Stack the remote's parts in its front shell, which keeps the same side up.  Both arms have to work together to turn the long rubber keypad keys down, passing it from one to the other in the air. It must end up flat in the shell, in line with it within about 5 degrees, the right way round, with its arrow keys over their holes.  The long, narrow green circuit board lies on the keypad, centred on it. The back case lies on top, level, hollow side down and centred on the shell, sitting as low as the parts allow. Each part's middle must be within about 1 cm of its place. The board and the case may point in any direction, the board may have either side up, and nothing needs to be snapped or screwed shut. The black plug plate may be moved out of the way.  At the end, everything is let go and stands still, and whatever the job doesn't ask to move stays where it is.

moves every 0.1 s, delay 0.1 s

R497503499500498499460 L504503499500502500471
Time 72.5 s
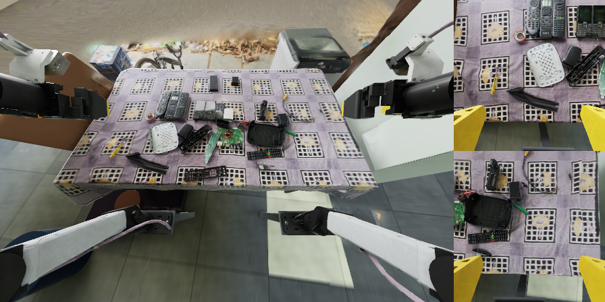C565 R585566309500588548600501499094 L408566311499587548600501500094

R495506498499496498460 L507506498500505500471
R490510495499492496460 L512510496500508500486
R485511493500488493473 L518509495502512501500
R479516489500483491484 L526513492503518501500
R476518487500480489500 L532518491503522500500
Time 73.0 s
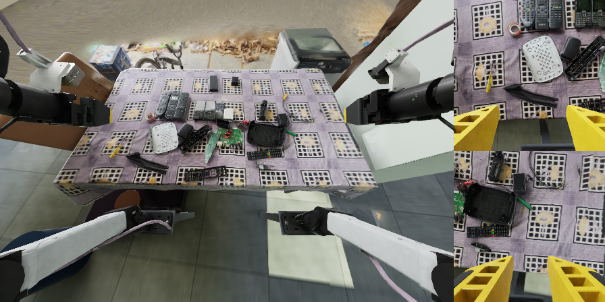C565 R581573308498590544600498509030 L412573309502589545600501492066

R476521486500478488500 L536522490502524500500
R477522487500478487500 L537523490502525500500
R485514490500484489500 L527514493502519499500
R485514490500484489500 L527513493503520499500
R483516491501483489500 L530516493503522499500
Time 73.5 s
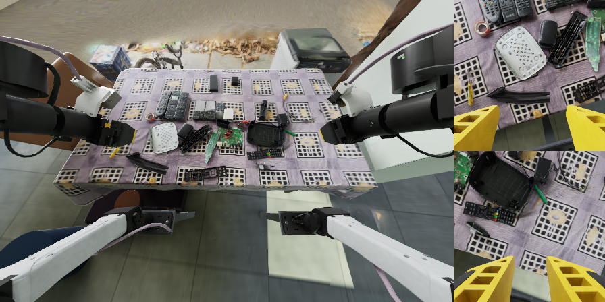C565 R571582303498591541593487535030 L423583305513590541595501468066

R486513491501486491500 L527513493503519499500
R486514491500485491500 L527514493502519499500
R483516491501483490500 L530516493503521499500
R486513492501486491500 L526513493502518499500
R486514492501485491500 L527514492502519498500
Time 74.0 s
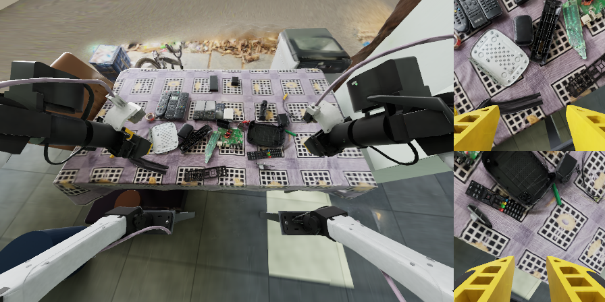C565 R563591299499593537581479555030 L433592301522591535584500446066

R483516492501484490500 L530516492503520498500
R486513492501486492500 L526513492502517498500
R486515492500486491500 L527515491502518498500
R483517492501484490500 L530517492502521498500
R486513493501486492500 L525514492502518498500
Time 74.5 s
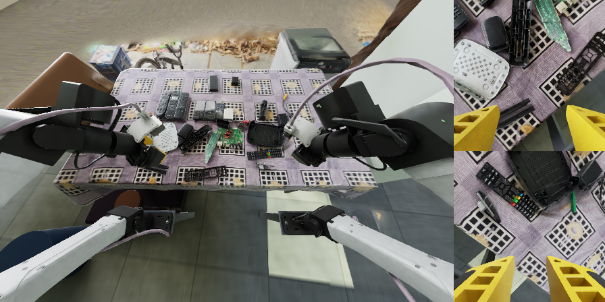C565 R555598295501594535565473571030 L443601297529591530571500429066

R486515493500485491500 L527515491501519498500
R483519494500483490500 L531518491501521498500
R486517494499486492500 L526515492500517498500
R486519493499486491500 L526518491500518498500
R482521493500483490500 L530521491500520498500
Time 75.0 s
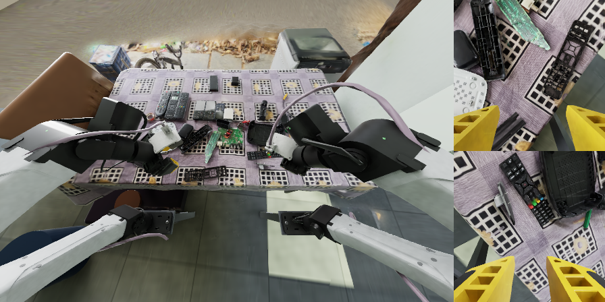C565 R549606292503594534547469583030 L452608294535591523555500416066

R485518494499486491500 L526517491499518498500
R488521496499487491500 L525518490499518498500
R489521499500488493500 L526516492500518498500
R489522498500488493500 L526517490500518498500
R495521501500492494500 L522515491499515498500
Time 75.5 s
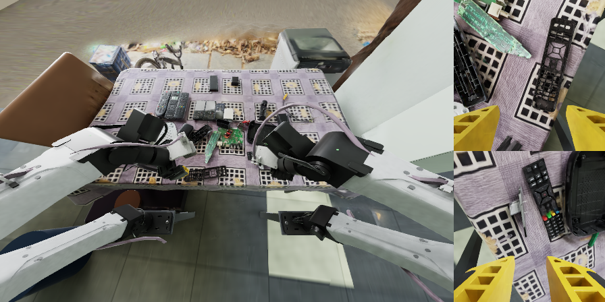C565 R542615290506595532529468590030 L461617291538592513535499406066

R498518504500495496500 L519511492500513497500
R501516504500496497500 L517508494500511497500
R502513504500497497500 L515507494500510498500
R502510503500498498500 L513505495499509498500
R502509503 L512505496499508498500
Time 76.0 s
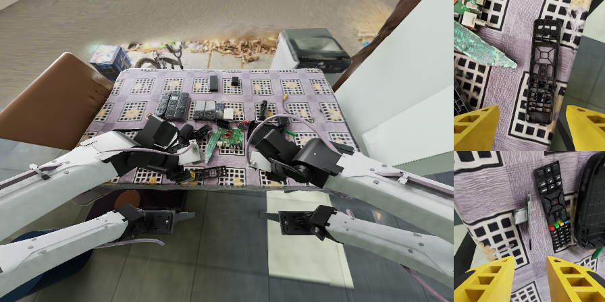C565 R540621291506595532523467592030 L465621289539592508525498403066

R502509504 L512504496500508497500
R503510504501499498500 L512503496500508497500
R503509504 L511504495500508497500
R504506503 L510502497500506497500
R503503503 L508500497500505497500
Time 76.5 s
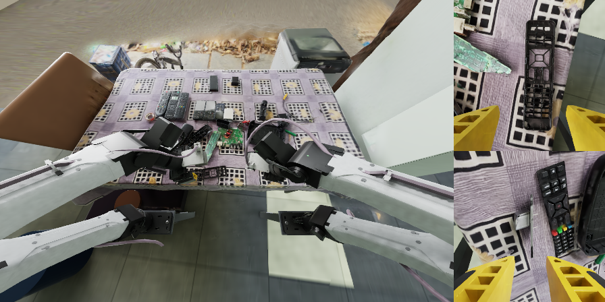C565 R540625291506594532522467592030 L467623288539592506520498402066

R503501503 L507499498500504497500
R503501503 L507499498500504497500
R503501503 L507499498500504497500
R503501503 L507499498500503497500
R503501502 L505499498500503498500
R502501501 L503500498
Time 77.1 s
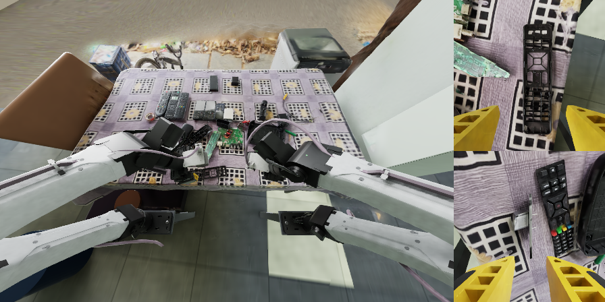C565 R541625292507594533522467592030 L469623288541591505517498402066

hold
hold
hold
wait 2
R501508503
R502516505
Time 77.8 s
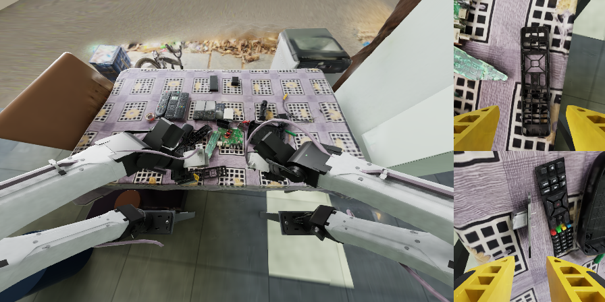C565 R541625293507594534522466591030 L469623287542591505516498401066

R503515503
R502514501
R500511503
R501511502
R501510501
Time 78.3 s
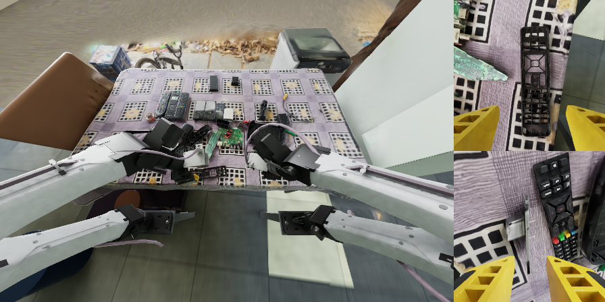C565 R542632295508594534522465591030 L469623287542591505516498401066

R500506500
R500506501
R499507501
R499508501
R500508500
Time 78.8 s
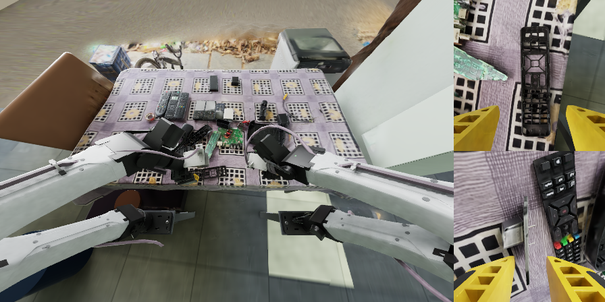C565 R542635296508594534522465591030 L469623287542591505516498401066

R499505500
R499502499
R498501499
R498500499
R498500499
R498500499
R498500499
R498500499
hold
R499500499499499501495
R499500500499499501495
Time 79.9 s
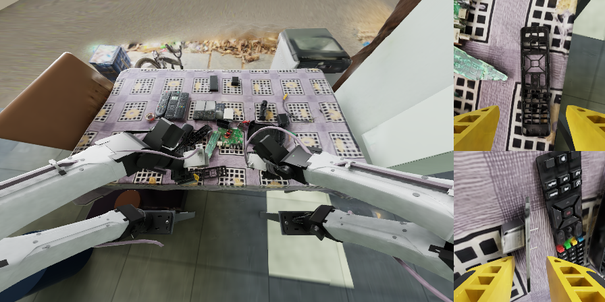C565 R542636296508594533521466591028 L469623287542591505516498401066

R500500500500499501490
R500500500500500500490
R500499500500500500490
R500499500500500500491
R500499500500500500492
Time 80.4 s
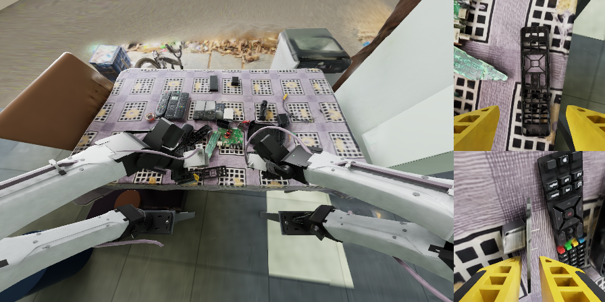C565 R542636296508594533521466592011 L469623287542591505516498401066

R500499500500500500494
R500499500500500500495
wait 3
R500500500500500500505
R500495499
R500491498
R500490494
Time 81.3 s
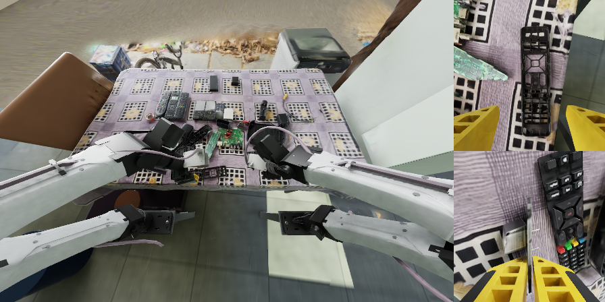C565 R543636295509594532521467592003 L469623287542591505516498401066

R498491493
R497492493503500502500
R497494491502501502500
R499498490
R500502492
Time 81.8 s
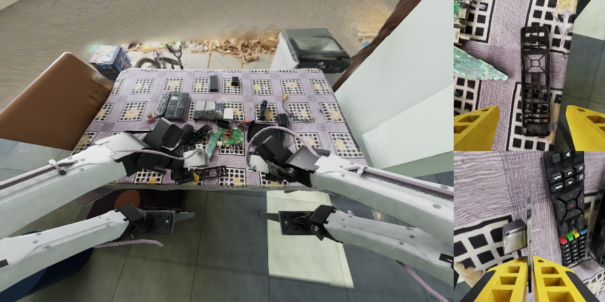C565 R543633293508594532521467592003 L469623287542591505516498401066

R500506493
R499508494
R498506496
R497503497
R497502498
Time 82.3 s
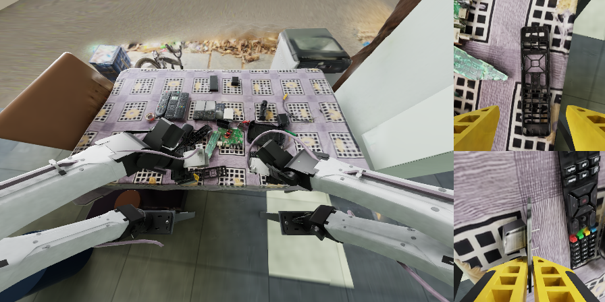C565 R544635291508595531522468592003 L469623287542591505516498401066

R497501498
R497501499
R497501499
hold
hold
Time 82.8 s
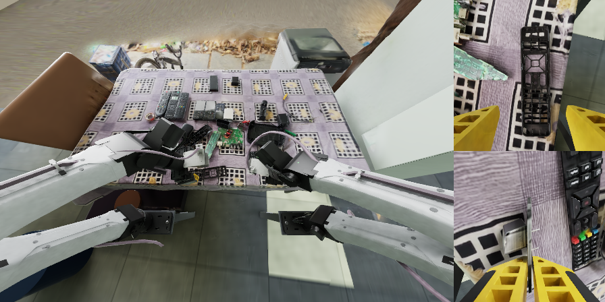C565 R544636290508595531522468592003 L469623287542591505516498401066

hold
hold
hold
R500499500501500500526
R501499500501500500526
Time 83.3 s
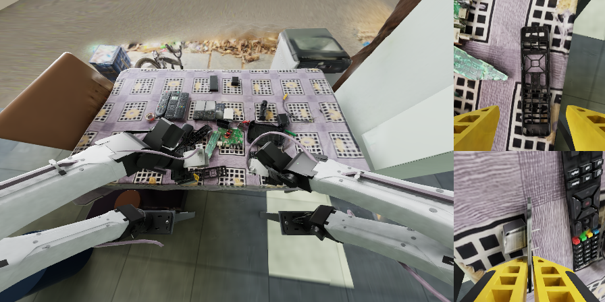C565 R543636290507595532522467592013 L469623287542591505516498401066

R501499500501500500515
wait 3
R500498501
R500496501
R500491500
R499487500
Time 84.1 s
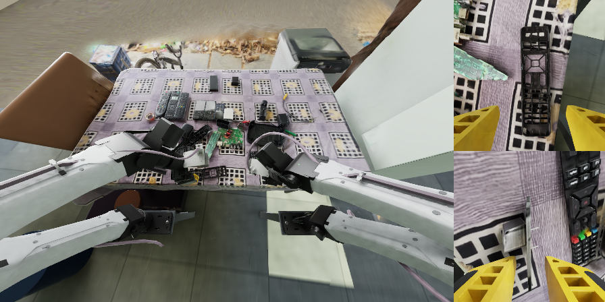C565 R544635290507594533522466592027 L469623287542591505516498401066

R498478502
R495469506
R489469513499497503500
R486474518497495503500
R482487524491490502526
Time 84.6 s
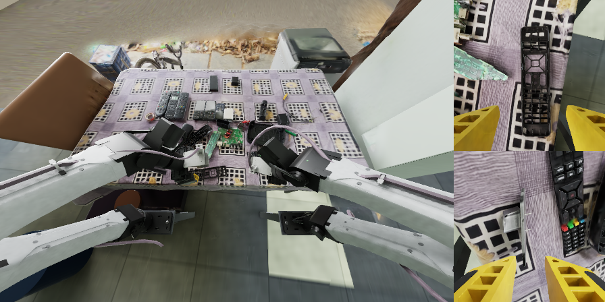C565 R543626291507594532521467592027 L469623287542591505516498401066

R480498528485487501526
R479505528482484501513
R479505525483484503500
R480504521485485504500
R485502514489489504500
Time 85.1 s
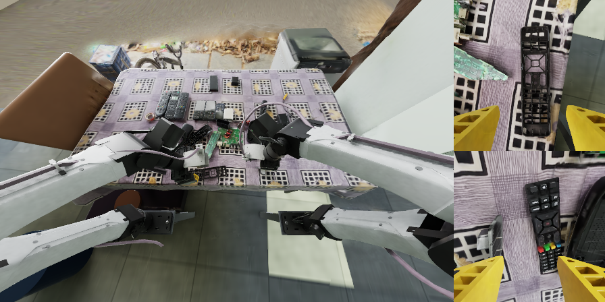C565 R536627302505599516507483598052 L469623287542591505516498401066

R487502512490491504500
R490502511491492503500
R490503513491493503500
R491503511492494503500
R492502510493494503500
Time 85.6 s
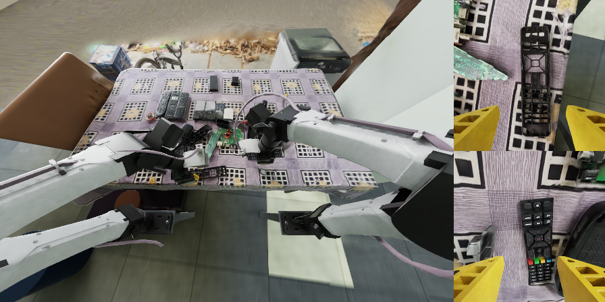C565 R533628307503600508499492600052 L469623287542591505516498401066

R492502509493495503500
R493503509493495502500
R493503509493496502500
R495503507494497503500
R497502505495498503500
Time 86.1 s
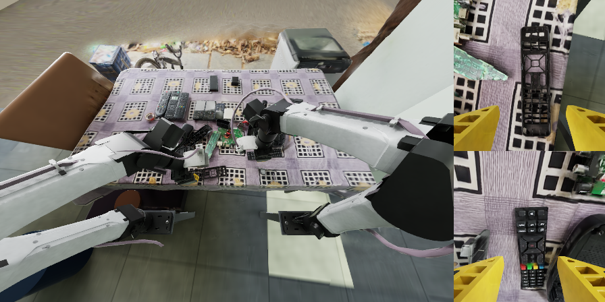C565 R531628309503600503494497600052 L469623287542591505516498401066

R498502504496499502500
R498502503496499502500
R498502503497499502500
R498502503497499502500
R498501502497500502500
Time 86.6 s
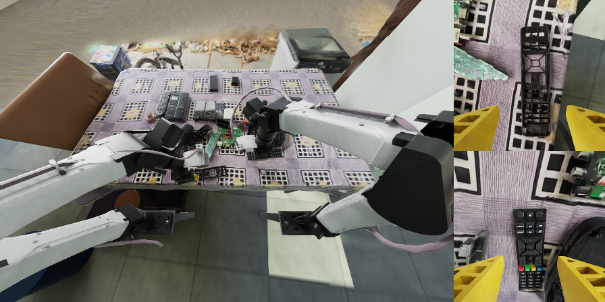C565 R531628310502600501493499600052 L469623287542591505516498401066

hold
hold
hold
hold
hold
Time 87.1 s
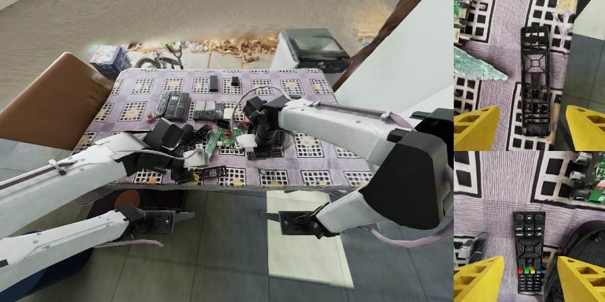C565 R530629310500600499493501600052 L469623287542591505516498401066

hold
R500502500
R498503499
R495507498
R492510497
R493516496
R495520496
R498517492
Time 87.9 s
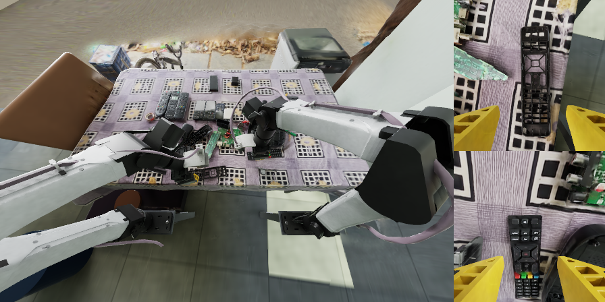C565 R529631312499600501494499600052 L469623287542591505516498401066

R500518489
R499517491
R499518491
R499516490
R499515490
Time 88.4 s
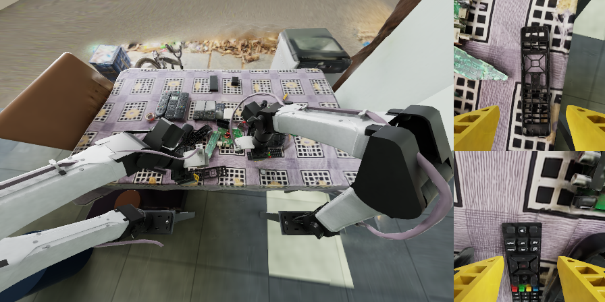C565 R529636312500600500494500600052 L469623287542591505516498401066

R499514491
R499515490
R499515490
R499512490
R500510490
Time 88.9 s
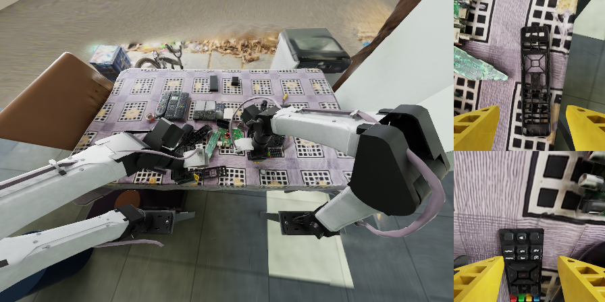C565 R529639312499600500494500600052 L469623287542591505516498401066

R500509491
R500508491
R500508491
R500508491
R500506493
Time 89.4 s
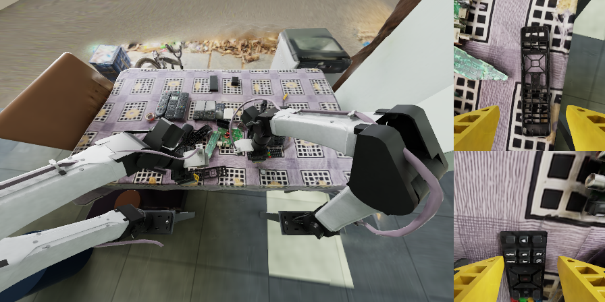C565 R529640310500600499493501600052 L469623287542591505516498401066

R500503496
R500501498
R500501498
R500501498
R500501498
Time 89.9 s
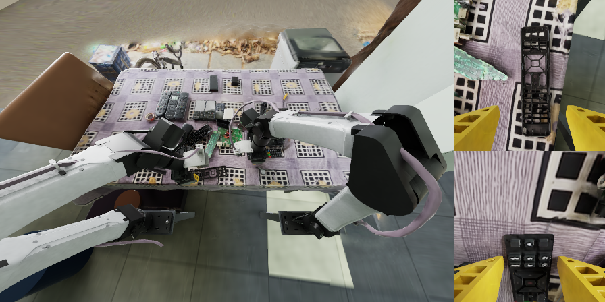C565 R529640310501600499494501600052 L469623287542591505516498401066

R500501498
R500501498
R500501498500500500495
R500501498500500500495
R500501498500500500491
R501501499500500500491
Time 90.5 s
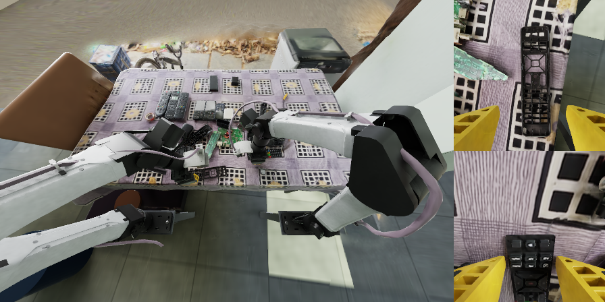C565 R529640309501600499494501600046 L469623287542591505516498401066

R501501499500500500491
R502501500500500500491
R502501500500500500491
R502501500500500499495
R502501500500500499495
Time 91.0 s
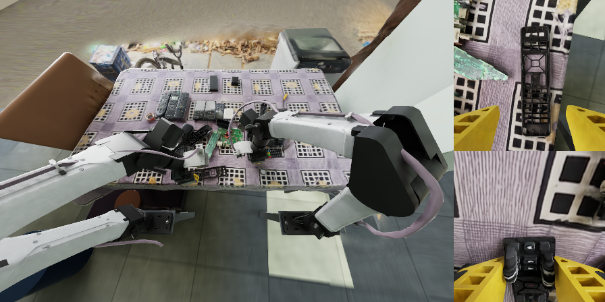C565 R528640309500600499493501600041 L469623287542591505516498401066

R502499500500500500495 L501499501
R502497500500500500506 L501498501500500498500
R502492500 L502496503500500496500
R502487500 L504494505500501494500
R500479501500500502500 L507490506500502491500
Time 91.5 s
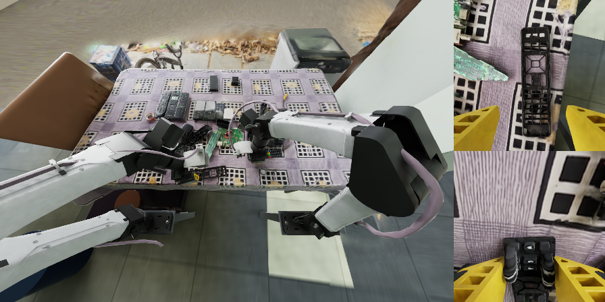C565 R529640309501600499493501600041 L469623288543590505516498401066

R499470502501500504500 L507488509500502488500
R495461507503501512500 L510484511501503485500
R491453513505502519500 L512482512501504483500
R489446513505501525500 L513480512501505481500
R491444512503501528500 L513478512501505480500
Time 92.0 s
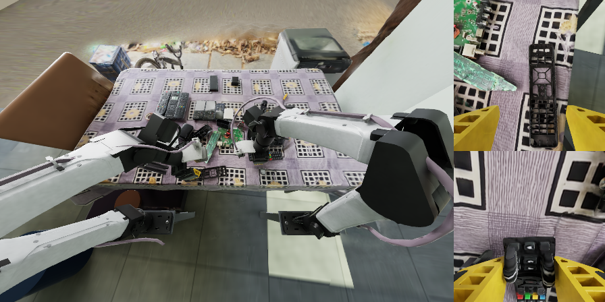C565 R529633307491600496495504600041 L472619292556582506516496401066

R489443510503500530500 L514476512501505480500
R488442509503500531500 L515476512501505480500
R485442508504499532500 L515475513502506479500
R484442508504499533500 L515474514502505479500
R482444508504499533500 L515474513502505479500
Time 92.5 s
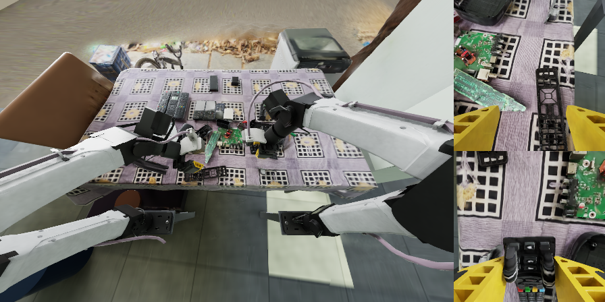C565 R527619308459591495498505600041 L476614298573568506512495401066

R481445508504500533500 L515475512502505479500
R480447508504500533500 L514476512501505479500
R479448509505500533500 L513479510499504480500
R479451506504500532500 L513482509497504481500
R479455503502500532500 L513485507496504481500
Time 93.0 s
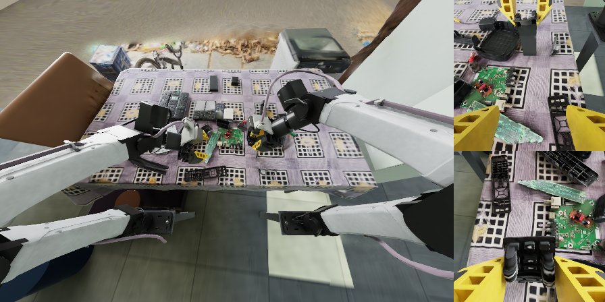C565 R520608312429571497498502600041 L482606305588548507507501400066

R479459501500501532500 L512490505495504481500
R479461501498501531500 L512493504493504482500
R480462499496501531500 L512495503491504483500
R480462498494501530500 L512497504490504484500
R488469493492500521500 L507501499489504489500
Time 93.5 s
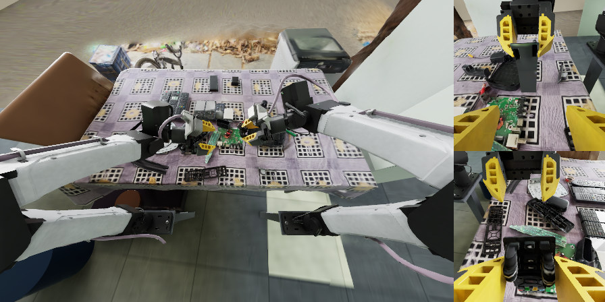C565 R511600316408539502500494600041 L488601311597523506504508400066

R490471491490500519500 L507504498488504491500
R489472495493500519500 L508502500491504491500
R489473494492499517500 L508502501491503491500
R493481491489498511500 L505505497489503495500
R494485493489498509500 L505505497489503496500
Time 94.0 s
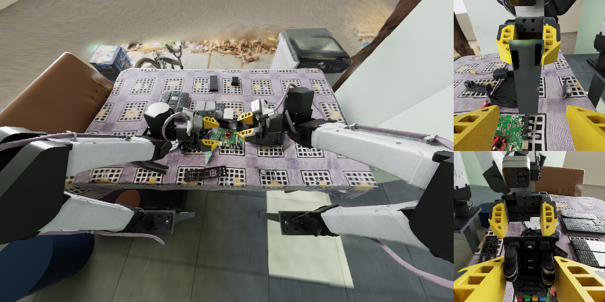C565 R506594316401517502502496600041 L491601314599511503503503400066

R494487496492499508500 L505503498493503496500
R493490498492499508500 L506503499494503496500
R493494499491499508500 L506504500494503496500
R493495501491500508500 L506503501495503496500
R494496501490500506500 L506503501494502496500
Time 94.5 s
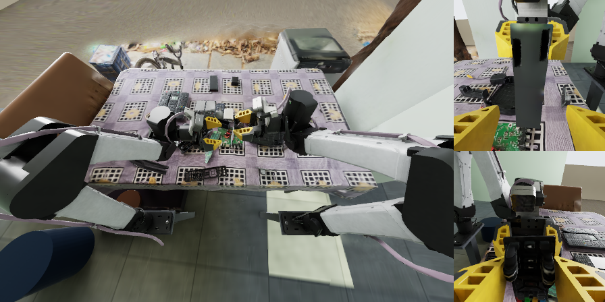C565 R503590316400503501501495600041 L493601314600504501501502400066

R497498501490500503500 L504502501495502498500
R499498502492500501500 L502501501495501499500
R500496503496501501500
R500495503
R500496502
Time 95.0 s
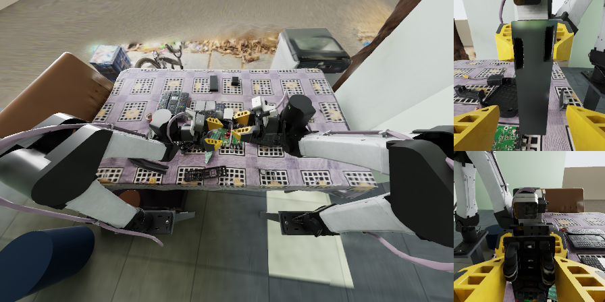C565 R502590315400501500500504600041 L494602315600502500501497400066

R500496502
R500497502 L501498501
R500497502 L501497501
R500497502 L501497501
R500497501 L501498501
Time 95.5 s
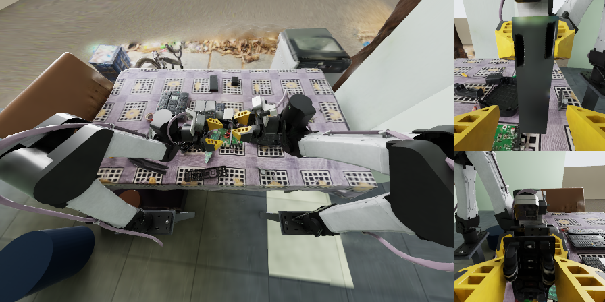C565 R502590315400500500500505600041 L494602315600501500500496400066

R500497501
R500497501
R500497501
R500497501
R500497501
R500497501
R500497501
R500497501
R500498501
R500498501
R500498501
R500498501
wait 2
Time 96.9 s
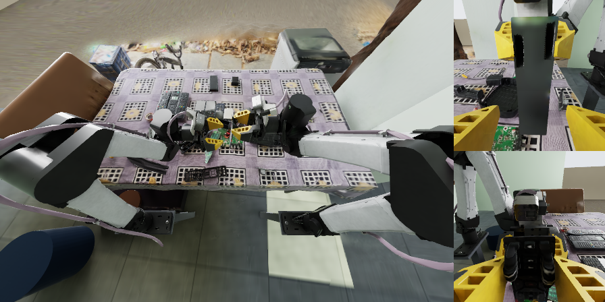C565 R502589315400500500500504600041 L494601315600501500500497400066

hold
L505499500
L510499499
L513499500
L513500501
L511501504
L509502505499497501500
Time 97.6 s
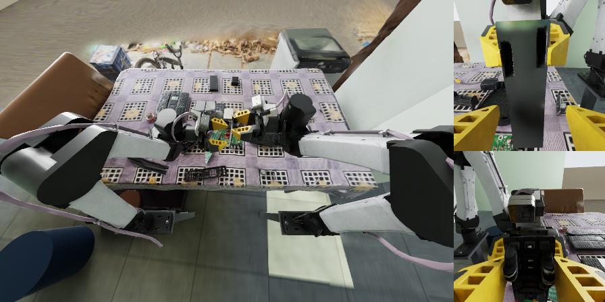C565 R502589316400500500500504600041 L499600313600501496496499400066

L508502505499497501500
L508501505499497501500
L508502505500497501500
L506502505500497501500
L503503505500496500500
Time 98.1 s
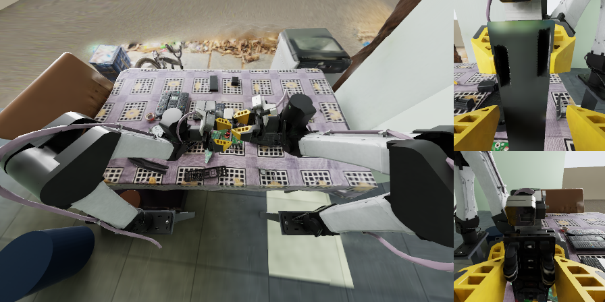C565 R502589316400500500500504600041 L502600313600501496496497400066

L500502505500496500500
L500502505500497500500
L499502504
L499502504
L499501504
